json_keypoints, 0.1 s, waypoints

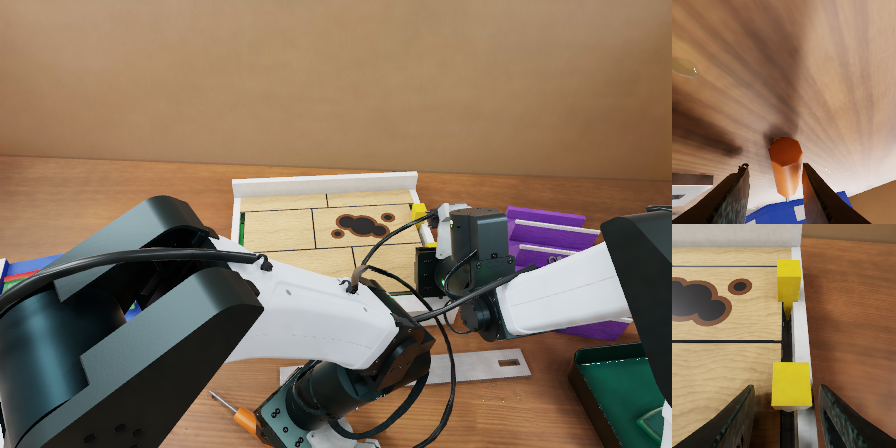R 466 -146 57, 81 12 -58, 14 -99 0, 45. L 209 77 25, 6 51 -86, -82 52 25, 33. Camera -19 8 590, 72 0 -69, 3 -100 3
{"right": {"points": [369.3, -159.6, 126.0, 461.8, -113.6, 56.9, 471.1, -177.5, 57.0]}, "left": {"points": [201.8, 15.6, 128.1, 187.3, 90.6, 31.8, 230.8, 63.0, 18.5]}}

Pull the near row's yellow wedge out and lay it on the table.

{"right": {"points": [376.4, -161.7, 132.5, 472.7, -132.9, 65.4, 476.9, -160.9, 65.5]}, "left": {"points": [199.6, 21.9, 121.7, 185.1, 99.0, 27.2, 227.3, 71.8, 13.0]}}
